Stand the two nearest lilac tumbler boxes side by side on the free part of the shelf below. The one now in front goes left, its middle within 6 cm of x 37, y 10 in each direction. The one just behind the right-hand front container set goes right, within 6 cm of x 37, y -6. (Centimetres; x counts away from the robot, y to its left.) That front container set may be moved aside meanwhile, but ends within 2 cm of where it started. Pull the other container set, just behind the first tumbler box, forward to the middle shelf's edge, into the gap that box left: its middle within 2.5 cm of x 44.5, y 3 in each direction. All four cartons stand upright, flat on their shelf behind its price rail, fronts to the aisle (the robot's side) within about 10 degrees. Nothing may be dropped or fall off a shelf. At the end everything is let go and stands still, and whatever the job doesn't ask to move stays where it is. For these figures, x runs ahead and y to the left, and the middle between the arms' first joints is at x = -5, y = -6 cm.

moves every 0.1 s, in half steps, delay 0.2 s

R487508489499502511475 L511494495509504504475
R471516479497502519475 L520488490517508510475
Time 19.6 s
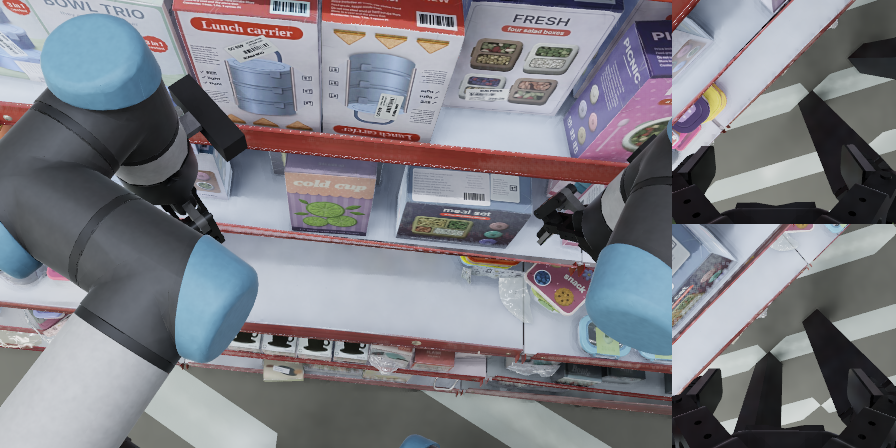C568 R572673302499600498565499424085 L458669315501600500565500424085

R444526464496506538475 L537476484535514513477
R426530458497508549489 L543470482544518515492
R397528458500514568500 L548466485561518512500
R378524463505516579500 L545466492569516510500
R367510485511518586500 L534474509573510509500
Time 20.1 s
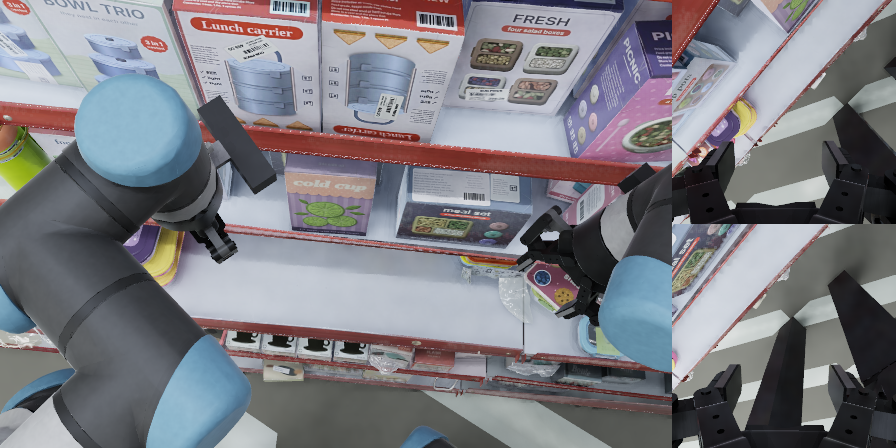C568 R561677296474597497561514422060 L464664313494597523558522421060

R368500501518518586500 L525478524571508509500
R376486526527518584500 L514478544575504515500
R385480536533522582500 L511472555580504519500
R402478552537526575500 L521456563588510525500
R414480557538530570500 L536444561592520531500
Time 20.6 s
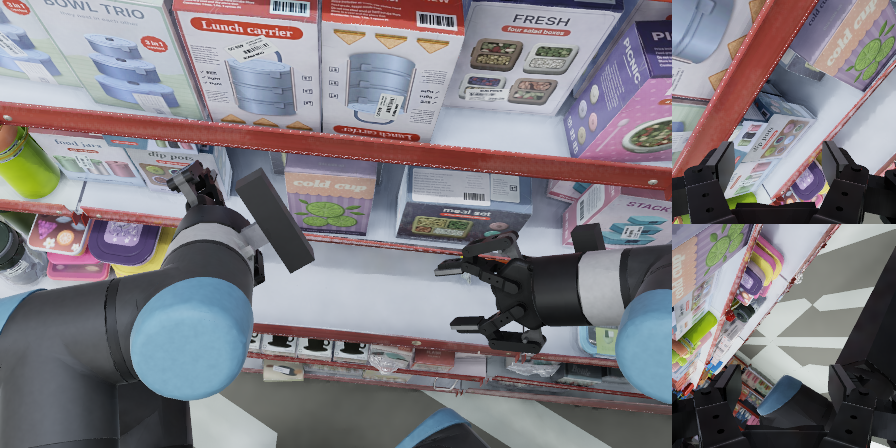C568 R533677296421560514527555421060 L470657317490568572549567444060

R432492560537534558500 L566440544589538538500
R442500562533538551500 L585446530583550544500
R455524556524544535500 L602482507559558548500
R474524534514530519500 L571506501529540536500
R477536529509530510500 L575534494516544541500
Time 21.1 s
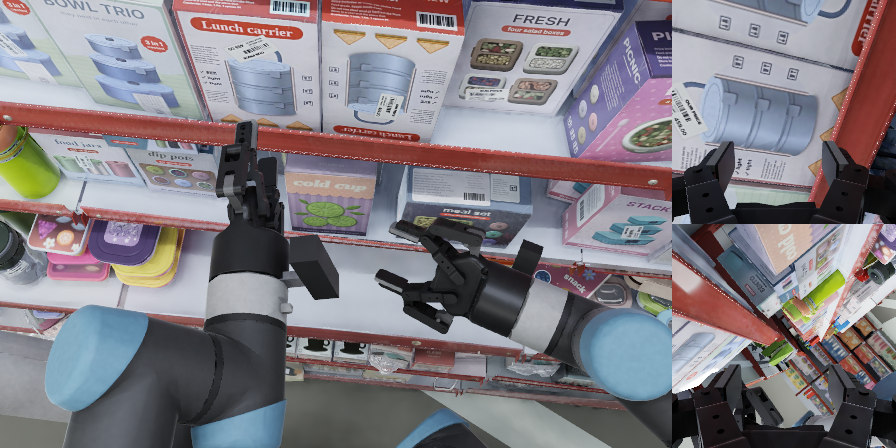C568 R516675309412510547477577440060 L482644328503506600519598494060

R482540524505526505500 L565576494496548547500
R479550520501528502500 L550572492495540541500
R484564517496530493500 L533600491482532540500
R483586515488532480500 L504624491467526538500
R482608511484534471500 L484682488447528548500
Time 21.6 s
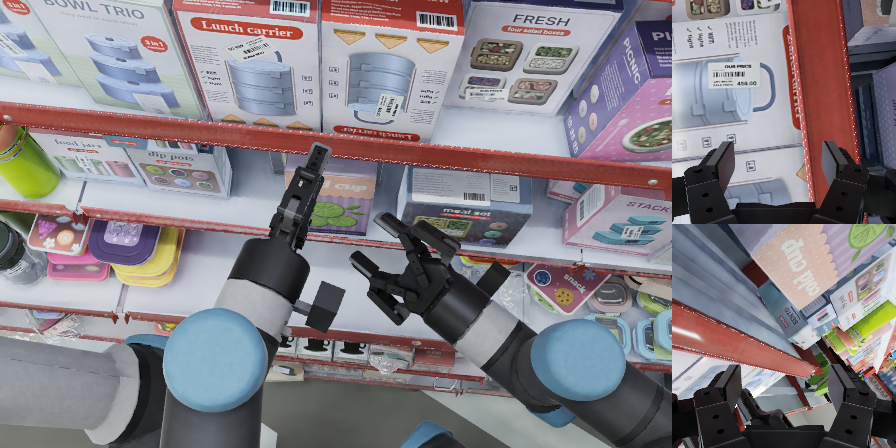C568 R511683316425501566459578453060 L497655327535505594488599500060

R493606504480528464500 L446686484437510534500
R498602499478524458500 L431678484436500524500
R511586501477522454500 L425654485441490504500
R518572505476520453500 L428638489446486492500
R531544514481518453500 L440604500462484475500
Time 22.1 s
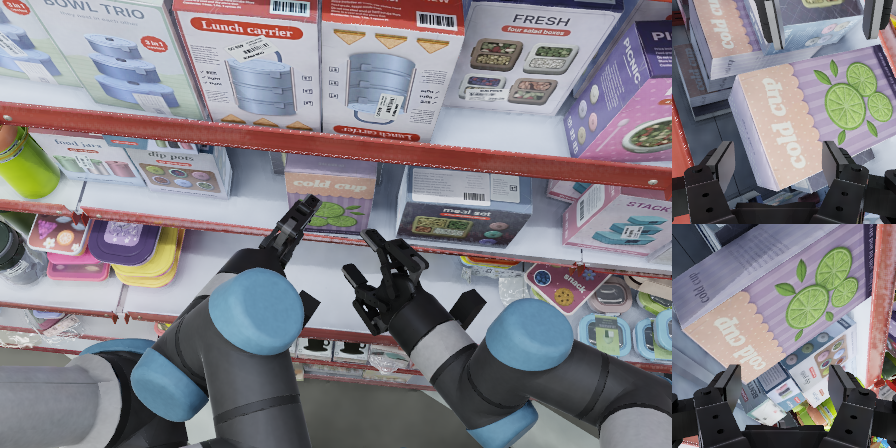C568 R510704318446526580469582452060 L490690324540549577463586465060

R536528519483518455500 L449584510473486468500
R537506523489518461500 L458550522488488464500
R531496521491516467500 L463534523495490468500
R523488514496512476500 L470514521502494477500
R517490510495508481500 L475510515502496483500
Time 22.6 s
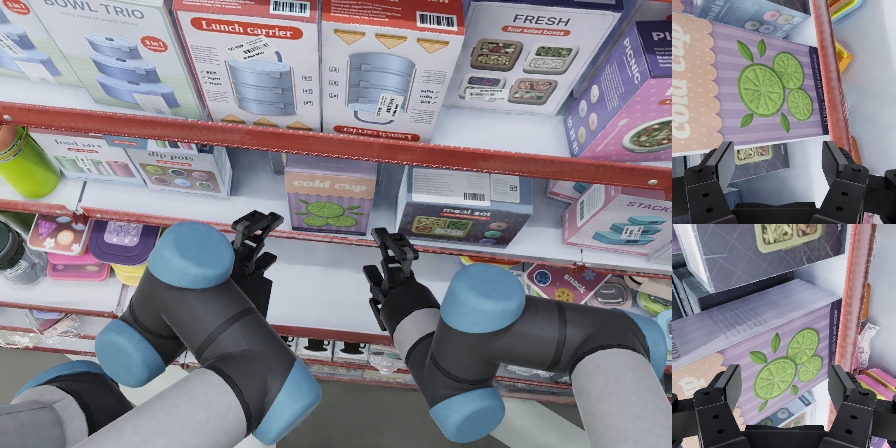C568 R517712322472551581489582444060 L479709326545557568485580442060

R509496504497504490500 L485506506500498492500
L490508501
L495508497
L495508497
L497506497
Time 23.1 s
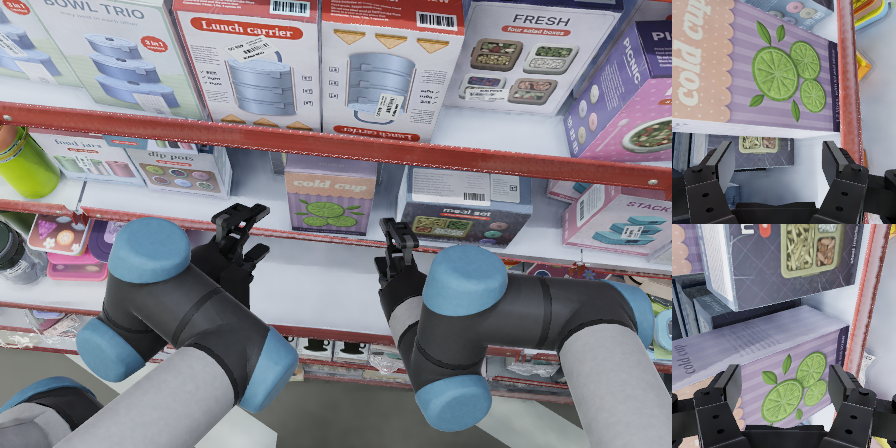C568 R520710324481555581495582443060 L476710329549552570495582443060

L497506497
L497504497
hold
hold
hold
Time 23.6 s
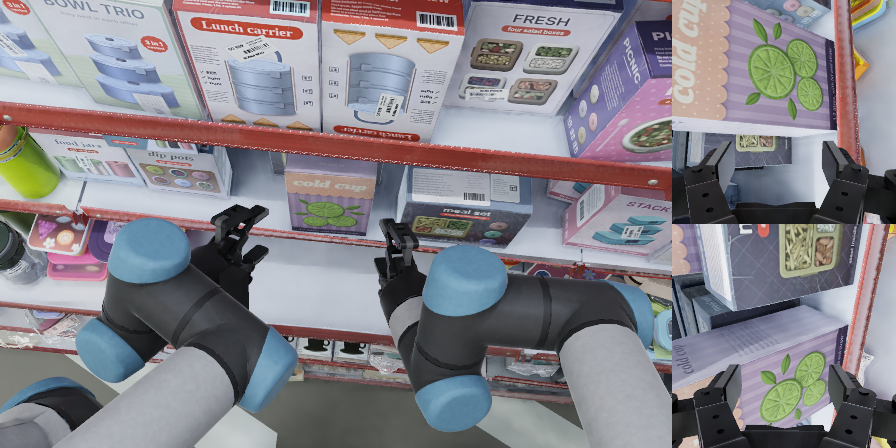C568 R520710324481555581495582443060 L476710328549552570495582443060

hold
R501500512 L501502512
R501502525 L505502526
R504504551499502498500 L510504551
R505504569 L513504569
R506504583 L514506581
R505504584 L515504583
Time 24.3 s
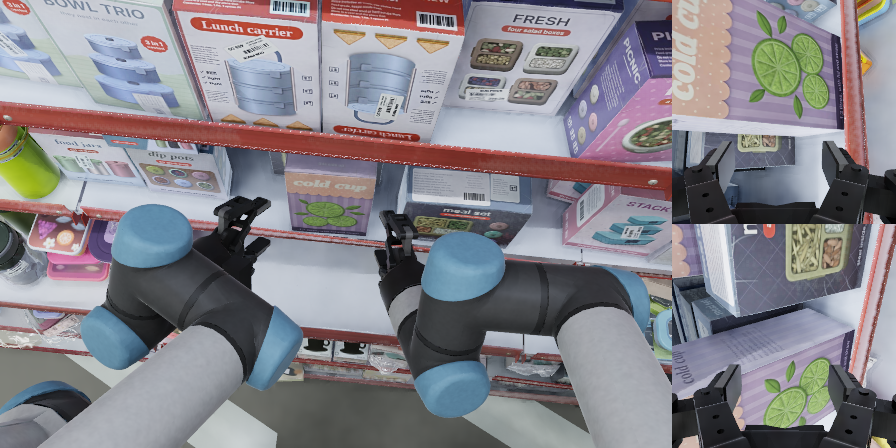C568 R520711329482556581495581442060 L476711334549552570495582442060

R503506580 L516504581
R503504578 L517504576
R495502555502502499500 L521502554
R487500537 L524500533
R483498513 L524498512
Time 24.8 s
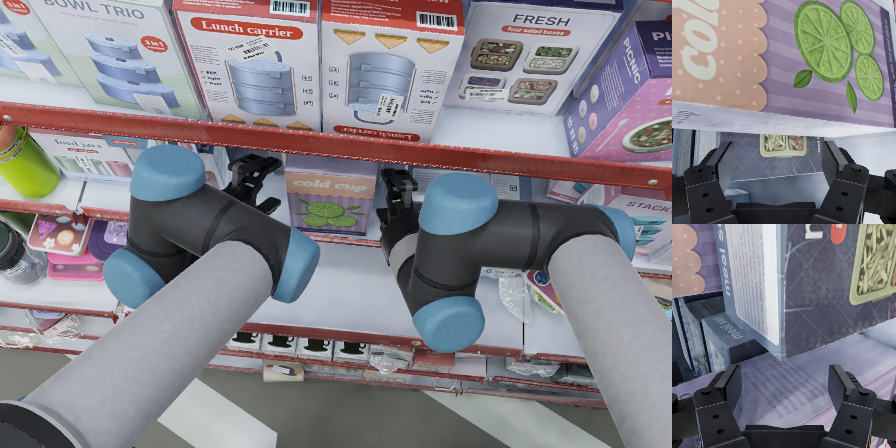C568 R521712347482556581495581442060 L480713351549553570495581442060

R486498510 L521498507
R488492503 L517494502
R491488505 L513488503
R493472504 L511472501
R493458504 L511458501
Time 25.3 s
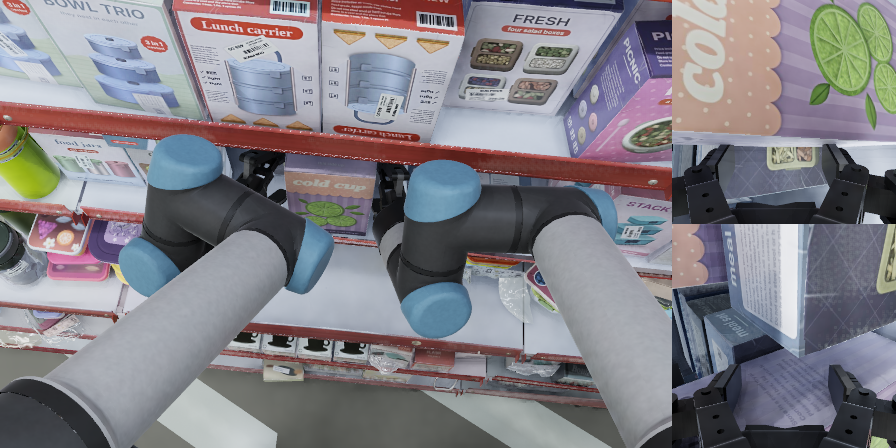C568 R519713349484556581495582442060 L483713353548553570495581442060

R493456504502496501500 L511458501
R493464504 L511466503
R493476504 L511478503
R493484504 L511484503
R493488504 L511490501
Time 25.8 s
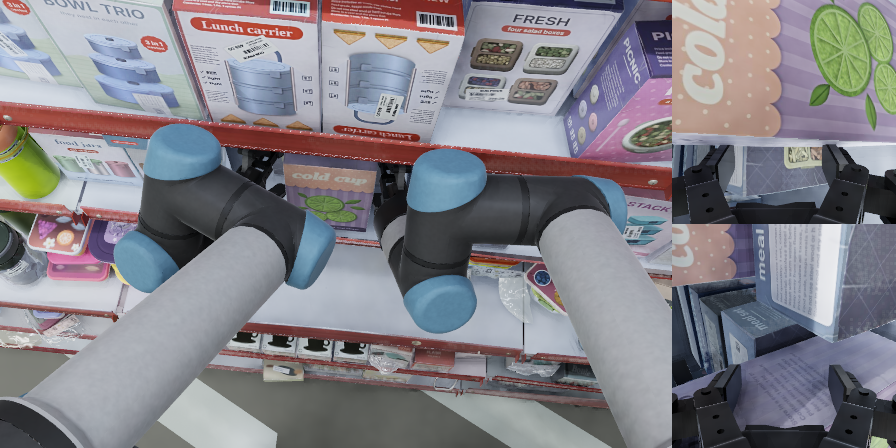C568 R518707349483557581495581442060 L483707353548553570495581442060

R493490504 L511490501
R493490504 L511490501
R493490504 L511492501
R493490504 L511492501
R492492502 L511492501
R490490486 L511492487
R488490470 L510490470501504498500
R480486437 L503488437503506497500
R474486414503498503500 L499486413501506498500
R467484395 L492484396501506498500
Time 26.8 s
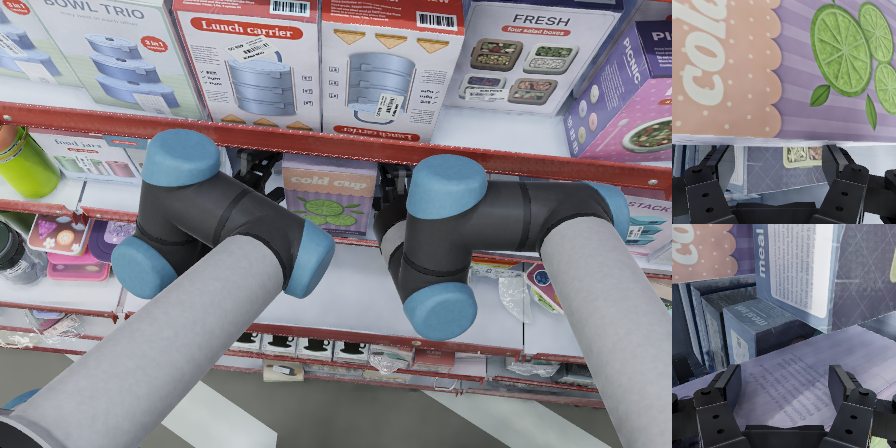C568 R518706346483557581495581442060 L482706350548553570495581442060

R464482394 L490482395501506496500
R458500410502498501500 L483502409503508495500
R456520425 L481522422501508496500
R451562458 L475562455501506498500
R446588478 L473588476501506496500
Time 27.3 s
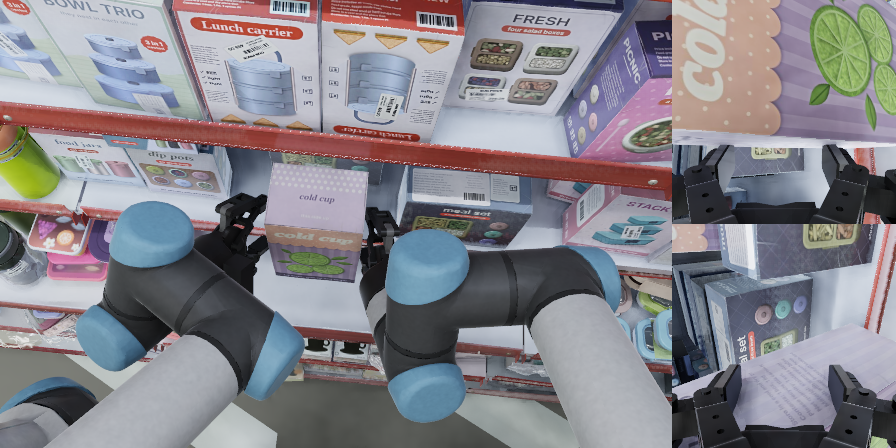C568 R513706325484556581494582442060 L477706329550552569494582443060

R442614500 L466614499501506496500
R441620504 L466620503501506496500
R440626508 L464626506
R438628507 L464628506
R438628509 L463628508500502500500
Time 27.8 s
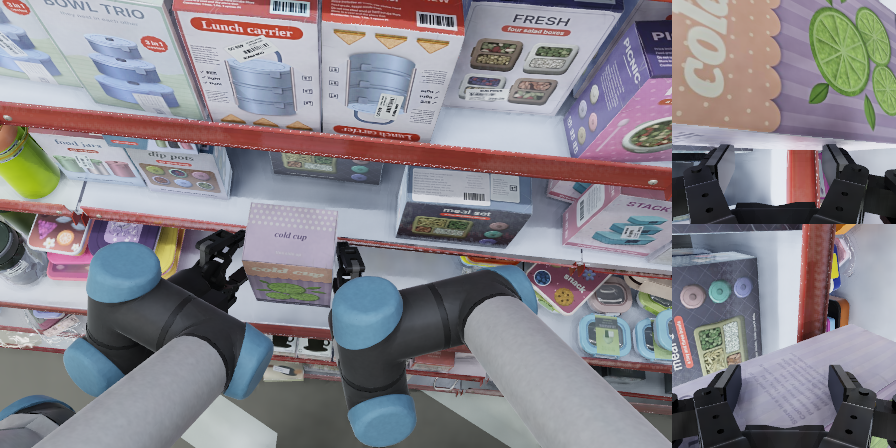C568 R503729321484556581494582443060 L467729325552552568494582443060

R438626509 L463626508
R438626509 L463626508
R436624509 L463626508
R443620512 L470620510502502499500
R450614514 L474616511
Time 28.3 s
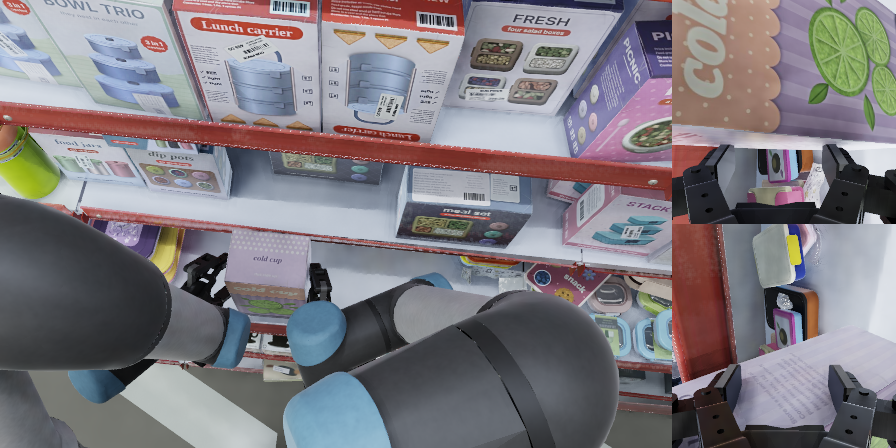C568 R492758322484556581494582443060 L457758326551552568494581442060

R463596523 L489596522
R470580533 L496584532
R482558548 L509560547502502499500
R487548558 L514550556
R490540555 L516540552
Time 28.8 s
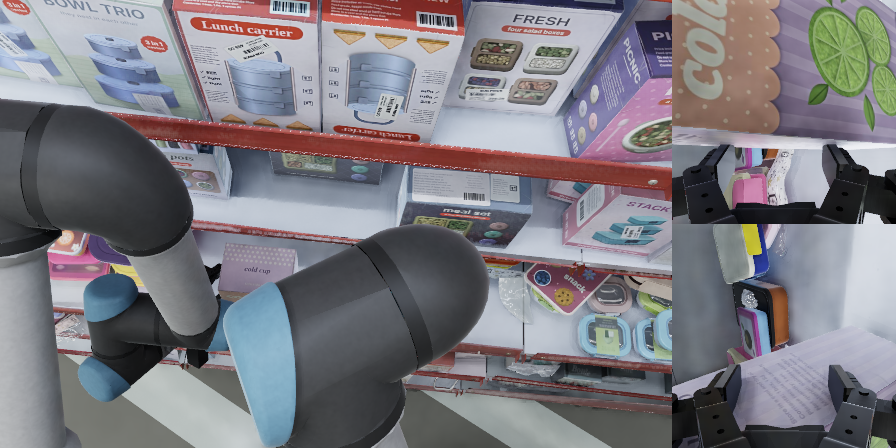C568 R486782326484556581495582442060 L451782331550553569494581442060

R488540547 L514542542
R487534527 L513536523
R486528516 L512530513
R486516508 L511518503
R486508508 L513510503
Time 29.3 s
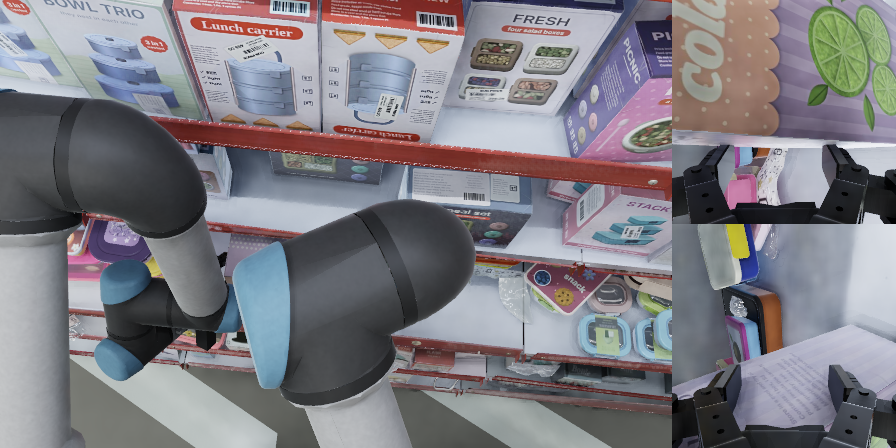C568 R487792335484556581494582443060 L451792339549553569494581442060

R487500506 L513502503
R487498506 L513500503
R485496506 L511498503
R485496506 L511498503
R485496506 L511498503
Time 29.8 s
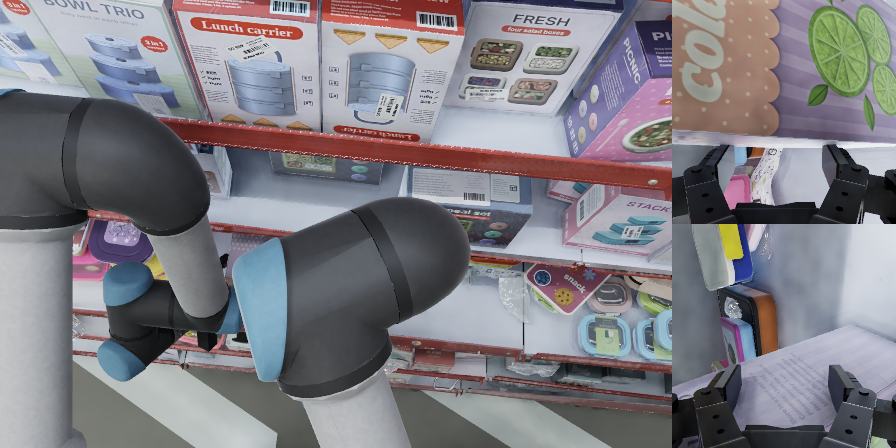C568 R487794335484556581494582443060 L451794339549553569494582442060

R487496506 L513498501
R487496506 L513498501
R485496506 L513498501
R485496504 L511498501
R485496504 L511498501
R485496504 L511498501
R485496504 L511498501
R485496504 L511498501
R487498504 L511500501
R488498503 L509502502
R497498503 L499502502
R507498502 L490500503
R513480488 L482482488
R513464473 L481466476500500500500
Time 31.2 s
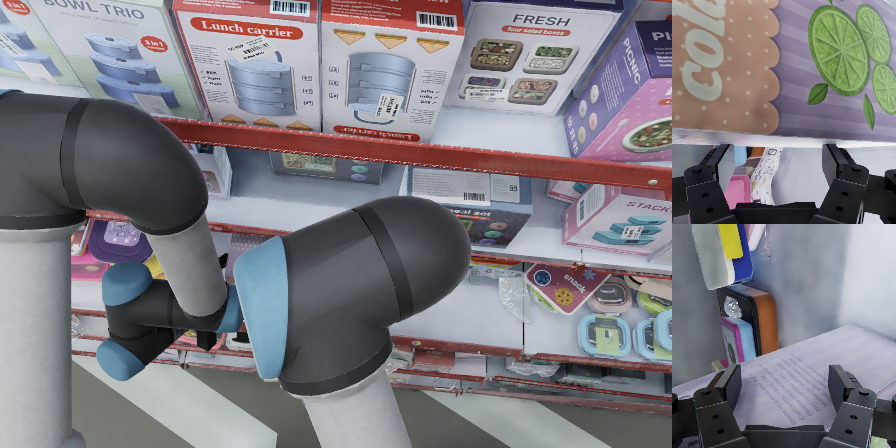C568 R487794335483556581494582443060 L451794340550552569494582443060

R509436458 L481440462
R506424455501500502500 L483426455
R504396463 L490398463
R506380478499500502500 L496382476
R514364492 L506368492501504498500
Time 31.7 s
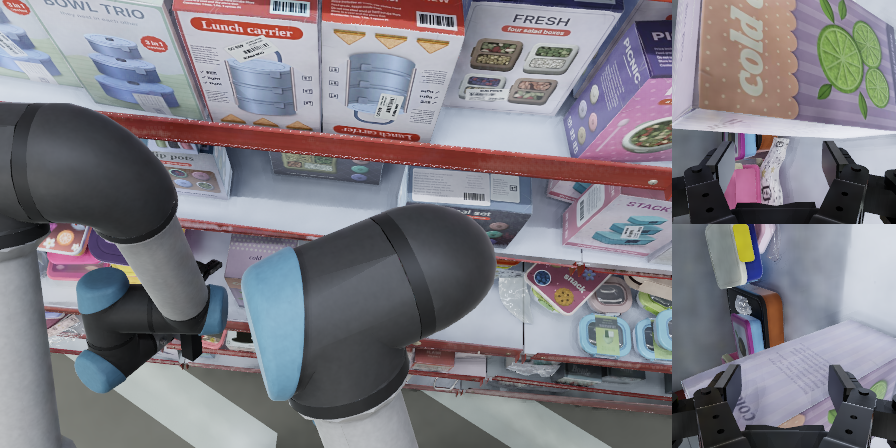C568 R490784327482556581494582442060 L446784332550553569494581442060

R522364496 L513366496
R556376499502498501500 L543378498
R582390498505498503500 L568392498
R610402499507496502500 L591406498504500499500
R614406500507496504500 L595406499
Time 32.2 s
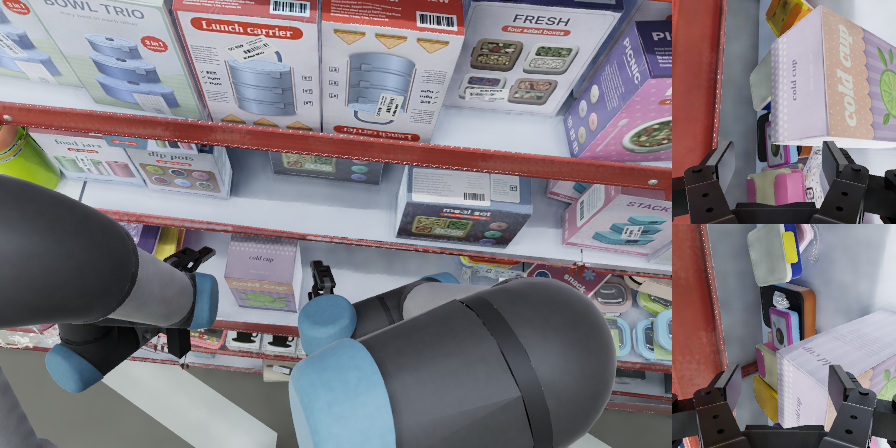C568 R497756324481556580494581442060 L450756330552552568494582442060

R618408500507496502500 L599410497
R620410500507496502500 L601410497502502499500
R623422501507496502500 L605424498504502499500
R631434499509496502500 L612434498506502498500
R639452501509496502500 L620454498510502497500
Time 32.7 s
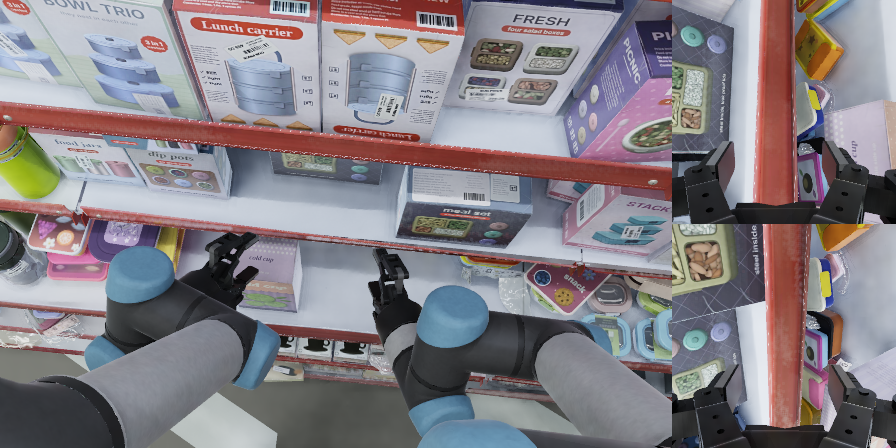C568 R522736323477552582495584445060 L472736329552550569494583444060

R643462500509496502500 L626464496512502497500
R646470503509496502500 L629472495512500497500
R648470501508496500500 L629470495512500497500
R648472501510496499500 L629470495512500497500
R648474501508496500500 L629472495512500497500
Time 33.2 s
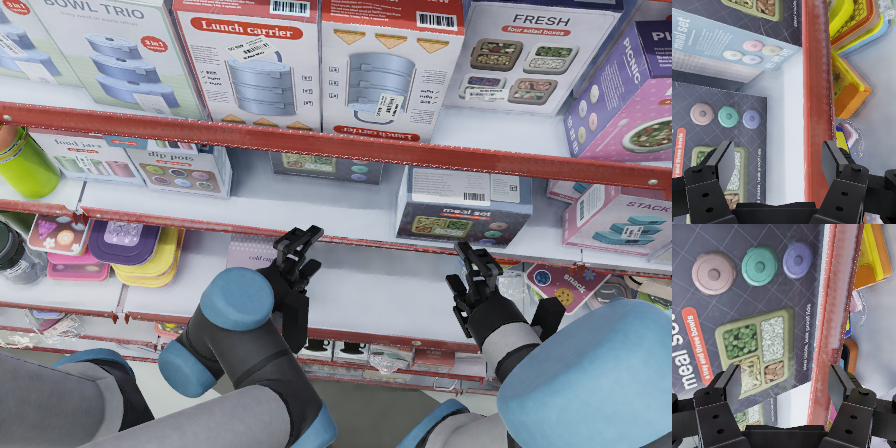C568 R553727323473547584495586450060 L498727328553545572495587450060

R618480500508498500500 L605478496508500498500
R589484500506498498500 L578484497506500498500
R544492500 L539492498
R521496502 L520496499
R504500501 L504498499
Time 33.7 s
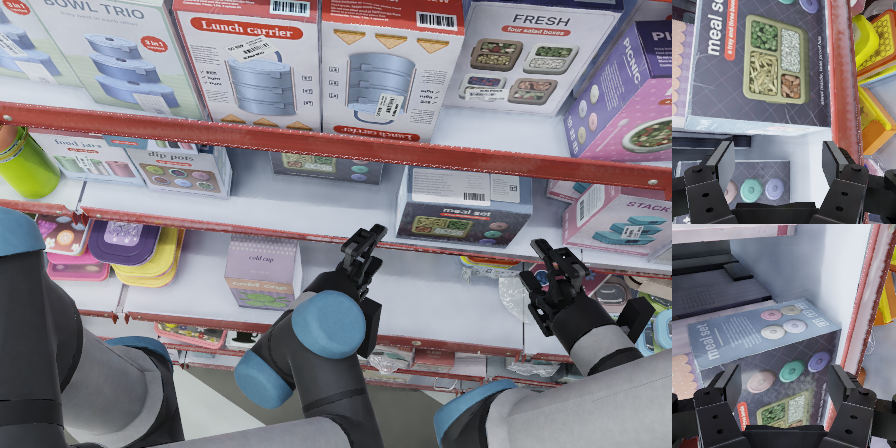C568 R578722323471542586496589455060 L520722328553539575496590456060

L504498499
L504498499
L504498501
L504498501
hold
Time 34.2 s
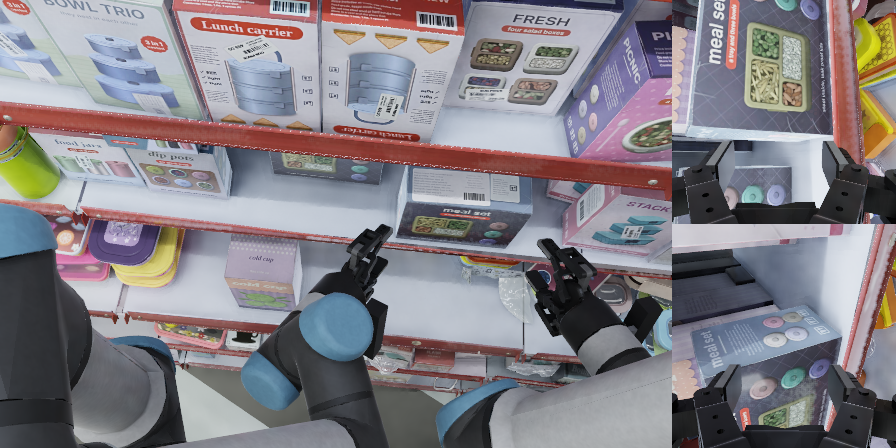C568 R580722323471542586497589455060 L521722328553539575497590456060

hold
hold
R501500512 L501500512
R501500527502502499500 L503502524
R500502554501504498500 L506504552
R499504571503506497500 L509506570502500499500
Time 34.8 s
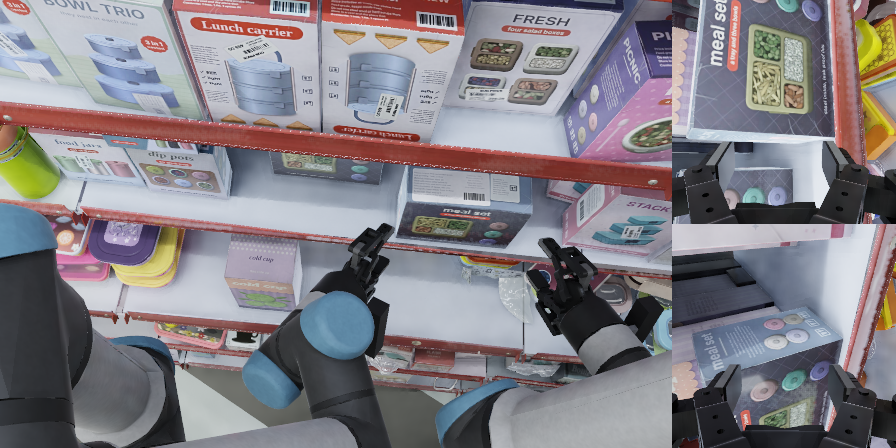C568 R580722324471542586497589455060 L522722329553538575497590456060

R498506584503506497500 L509508585
R498506582503506497500 L508508583
R492504567 L510506568
R485504552 L516504552
R480502526 L519502524502502499500
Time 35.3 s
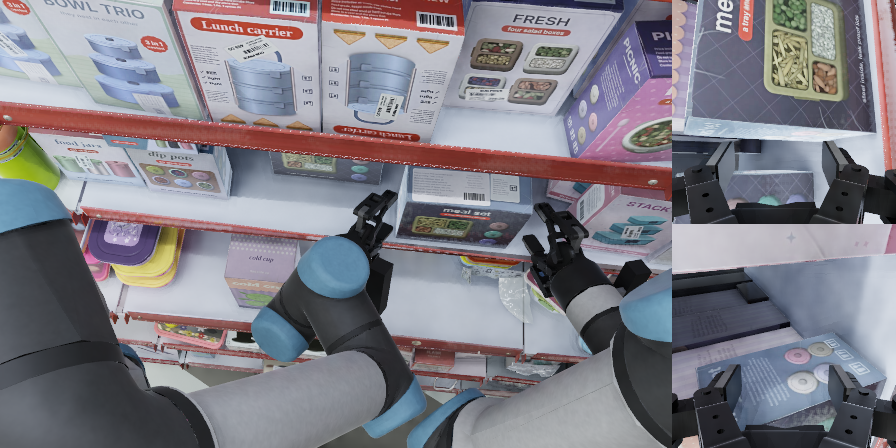C568 R581723340476540588497591458060 L524723344554538575497590457060

R478502512 L517502510
R482498501 L513498501
R484496500 L511496501
R485482500 L510480499
R487470499 L510468497499504498500
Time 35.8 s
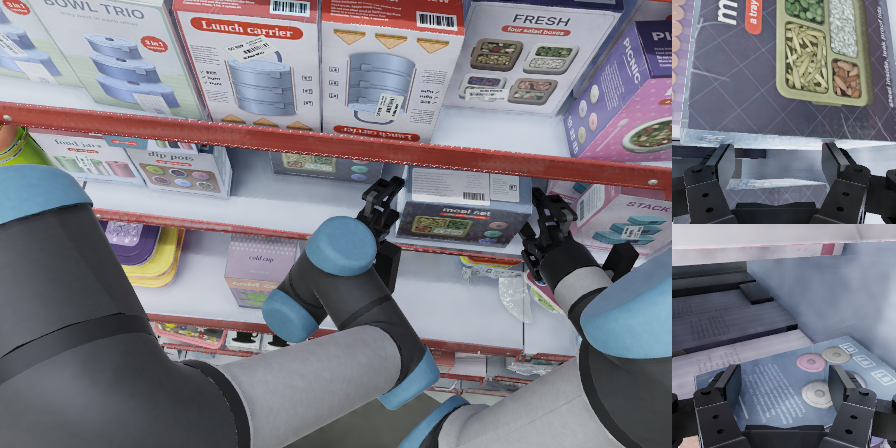C568 R578723345477540589497591458060 L527723349554537576497591458060

R487466497 L512462497
R487472497 L512468499
R487486497 L512480499
R487492499 L512486499
R487498499 L512492497
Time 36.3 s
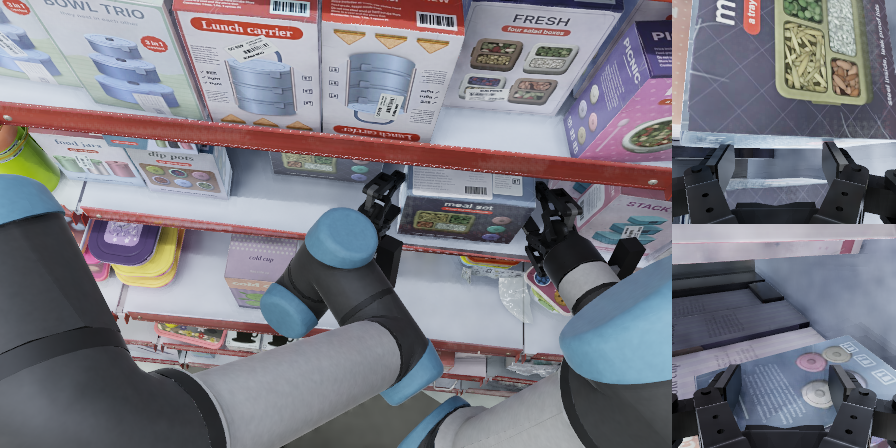C568 R578718345478541589497591458060 L527719349554538575496590457060

R487498499 L512492497
R485500498 L512494497
R485500498 L512494497
R485500498 L512494497
R485500498 L512494497
R485500498 L512494497
R478498494 L502492493
R470498488501500502500 L495492489
R437496484501502502500 L461490488502498501500
R411498485 L435492491501496504500
R376498495499502502500 L401492501501492504500
R362500503 L388494506501494504500
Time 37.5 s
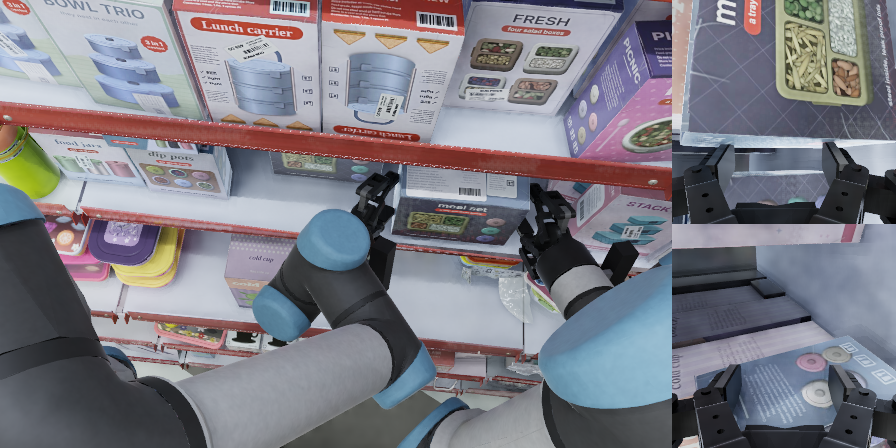C568 R573717343479540589497591458060 L522718348553538576496590458060

R351500510 L375494512501490504500
R351500510501498502500 L375494512502490506500
R352502512 L375496514502484508500
R352502512500500500500 L375498512503480510500
R357504515 L379500513503478510500
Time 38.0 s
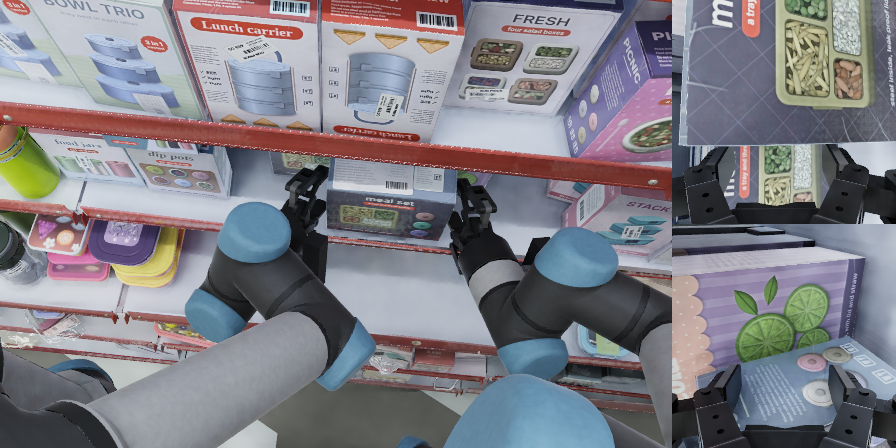C568 R546717345482540590495591458060 L495717350543540581496590458060

R359504514 L381500512500478508500
R390516514500498500500 L412510512502486506500
R416524511 L441520510501492504500
R454530507 L479526506
R469528502 L493524504
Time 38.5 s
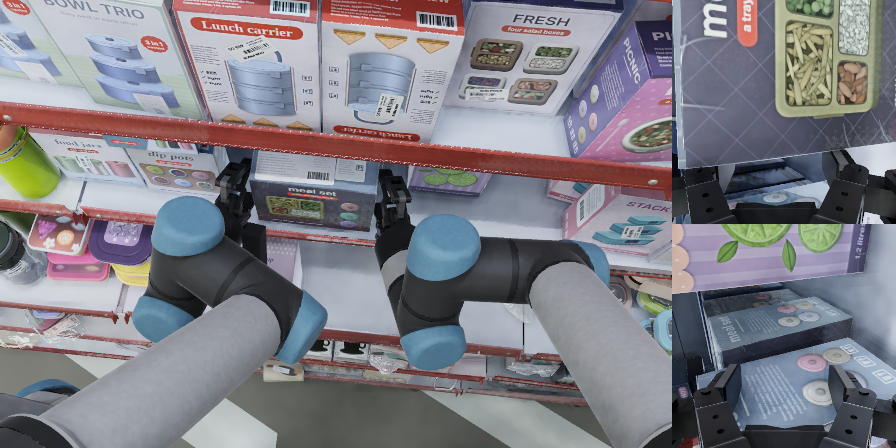C568 R519718349484541590496591458060 L468718353526542587496591458060

R484520500 L508518500
R485514498 L508512500
R486506495 L510504499
R486504495 L510502499
R486502495 L510500499
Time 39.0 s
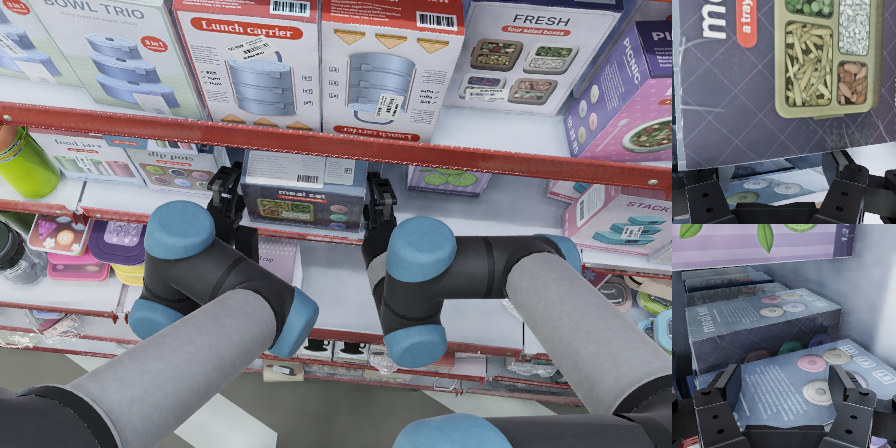C568 R516723350484541590496591458060 L465723354524542588496591458060

R487500497 L510500499
R486500495 L510500499
R486500495 L510500499
R487500497 L510498499
R487500497 L510498499
R493500496 L506498498
R496500495 L502498499
R506498486 L493496491
R512496476 L485494483499504498500
R507490444498496501500 L480490451497508497500
R498488419 L479486425495512495500
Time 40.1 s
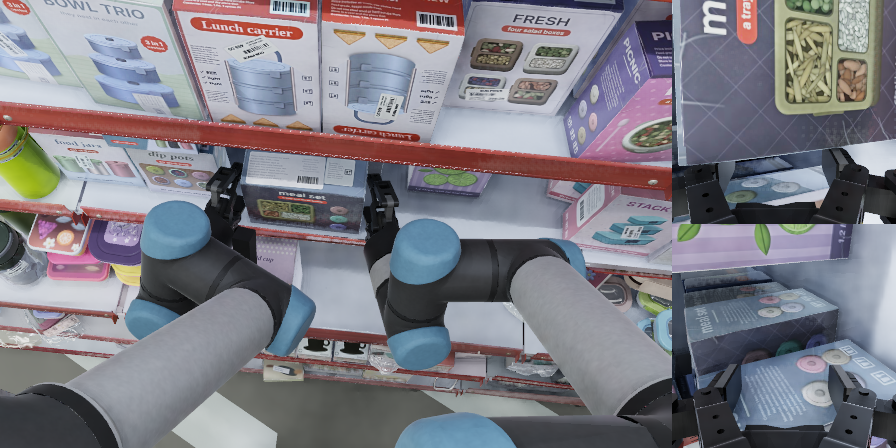C568 R517723349483541590496591458060 L464723354526542587496591458060

R497482401501496502500 L488482406494516493500
R504482401501496504500 L497480407496516493500
R537474423501494504486 L542476428498518492500
R566470446499494502486 L581470448500518492500
R595464469501494502473 L621466471502518491500
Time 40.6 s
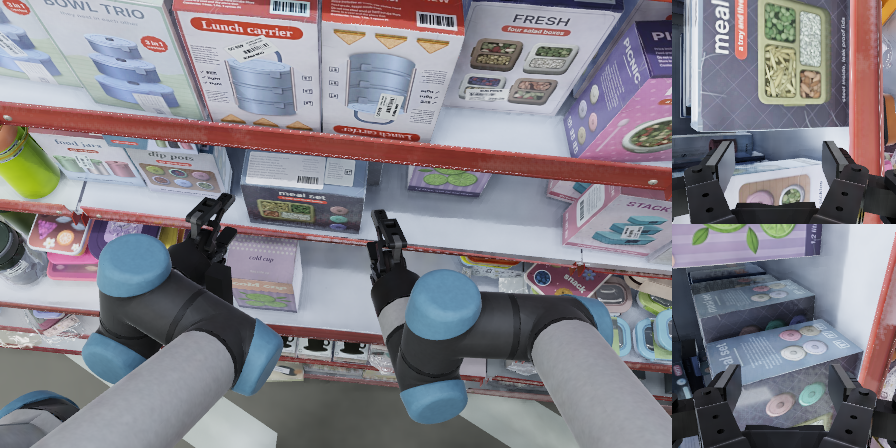C568 R518719331480540589495591458060 L462719337536543583495589455060

R603464474501494504485 L628464477504516491500
R609464482503492503476 L636466483508514492495
R610464486503492503488 L637464487510514493495
R612466492505492503480 L639466491512512492493
R612466494505492505490 L639464493513512494500
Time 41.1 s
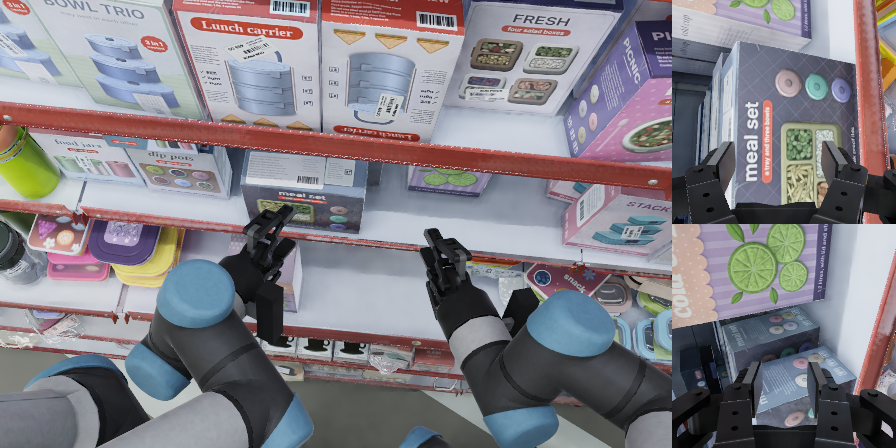C568 R539711324474539588496591459027 L488712331549538578495591459057

R612468498505492505481 L635466494513510494495
R610468501505490505490 L634466496513510494500
R585478528508496500488 L606476523511506495500
R561486554512500497500 L578484549508504498500
R530494587513506496500 L543494579504498499500
